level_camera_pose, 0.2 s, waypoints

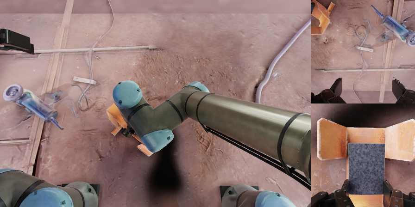R -77 723 211, 0 100 0, -61 0 -79, 61. L -350 346 298, 0 89 45, -100 0 -1, 87. Camera 766, -1 92 40, 100 1 0
R481681303500600500439500421061 L413587325500589545400500499087

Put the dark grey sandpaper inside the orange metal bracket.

R481685302500600500439500421048
